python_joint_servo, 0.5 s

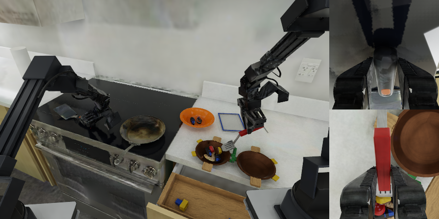R joints 0 19 28 -21 43 107, 361 -341 133, 0 -25 -97, -100 4 -1, 16. L joints -10 63 -29 41 47 93, 595 313 22, 27 42 -86, -80 60 4, 28. Camera -186 16 596, 84 -6 -54, -8 -100 0
right.servo_j([0.002, 0.327, 0.490, -0.365, 0.749, 1.860])
right.gripper.move(0.016)
left.servo_j([-0.169, 1.100, -0.498, 0.712, 0.828, 1.624])
left.gripper.move(0.028)

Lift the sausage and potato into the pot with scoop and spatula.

right.servo_j([-0.150, 0.337, 0.338, -0.141, 0.842, 1.577])
right.gripper.move(0.000)
left.servo_j([-0.172, 1.101, -0.503, 0.713, 0.831, 1.622])
left.gripper.move(0.043)
